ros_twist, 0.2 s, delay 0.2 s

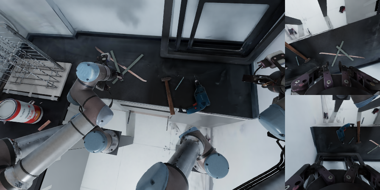R 379 -385 429, 49 -2 -87, 1 100 -1, 87. L 408 272 268, 45 -5 -89, 29 95 9, 40. Camera 76 -4 967, 29 14 -95, 17 -98 -9

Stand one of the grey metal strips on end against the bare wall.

right_twist: {linear: {x: 0.000, y: 0.000, z: 0.000}, angular: {x: 0.00, y: 0.00, z: 0.00}}
right_gripper: {position: 0.088}
left_twist: {linear: {x: 0.067, y: 0.043, z: -0.087}, angular: {x: 0.23, y: 0.07, z: -0.93}}
left_gripper: {position: 0.032}
